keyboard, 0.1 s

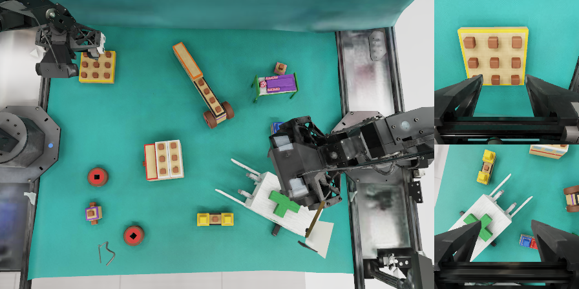R 146 549 50, -41 90 -13, -30 0 95, 65. L -322 756 380, 0 100 1, -100 0 0, 53. Camera 826, 5 98 18, 100 -5 0

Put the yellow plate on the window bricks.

L> a1 f7
